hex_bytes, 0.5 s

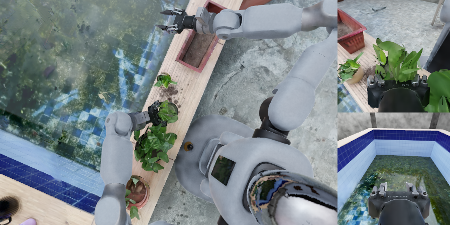R -39 1129 460, -83 48 28, 32 0 95, 55. L 4 1299 95, 67 70 24, 33 2 -95, 74. Camera 1370, 0 100 7, 100 0 0

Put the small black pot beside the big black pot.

8008008008008008007786E781D8FE7F67F77FF6E0
